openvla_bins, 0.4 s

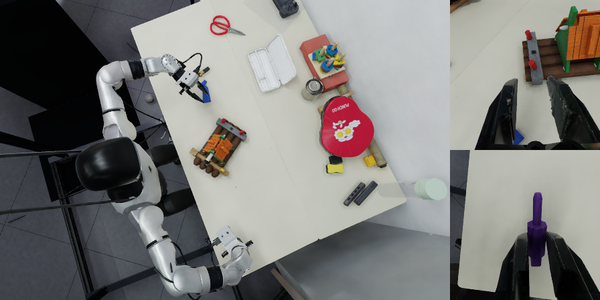R 36 339 923, -9 3 100, 79 -61 9, 15. L -80 -200 936, 70 61 36, -63 77 -9, 28. Camera 1040, 0 -19 -98

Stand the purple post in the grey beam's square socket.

128 94 121 152 115 137 0 147 148 102 136 123 153 90
